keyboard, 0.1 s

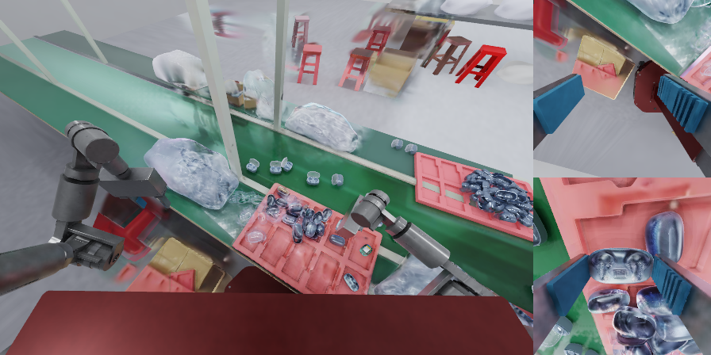R 308 737 280, 2 99 12, -59 11 -80, 59. L -384 548 288, 0 100 -3, 100 0 0, 74. Base. Camera 814, -1 81 59, 100 1 0

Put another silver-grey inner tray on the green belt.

R> d13 w26 i1 e1 x5
